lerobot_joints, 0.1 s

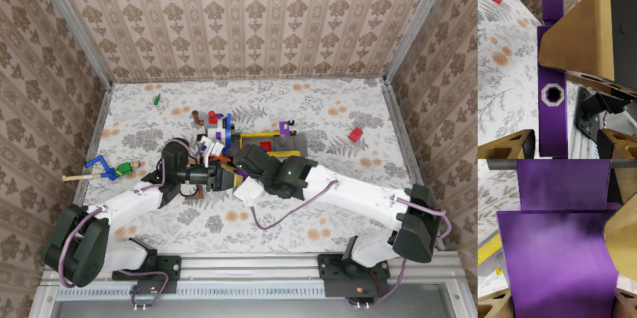R joints 61 83 69 -40 28 -98, 248 -20 198, 66 22 -72, 30 80 52, 52. L joints -28 73 32 19 56 -28, 215 29 184, 5 -97 -22, -66 -20 72, 41. Camera -158 1 948, 49 3 -87, 0 -100 -3
{"right_j1.pos": 61.1, "right_j2.pos": 82.6, "right_j3.pos": 68.8, "right_j4.pos": -40.1, "right_j5.pos": 27.8, "right_j6.pos": -98.4, "right_grip.pos": 56, "left_j1.pos": -28.0, "left_j2.pos": 73.0, "left_j3.pos": 32.0, "left_j4.pos": 18.6, "left_j5.pos": 55.7, "left_j6.pos": -28.2, "left_grip.pos": 44}

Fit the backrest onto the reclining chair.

{"right_j1.pos": 61.1, "right_j2.pos": 82.6, "right_j3.pos": 68.8, "right_j4.pos": -40.1, "right_j5.pos": 27.8, "right_j6.pos": -98.4, "right_grip.pos": 12, "left_j1.pos": -29.6, "left_j2.pos": 74.6, "left_j3.pos": 33.0, "left_j4.pos": 21.5, "left_j5.pos": 51.5, "left_j6.pos": -29.4, "left_grip.pos": 44}
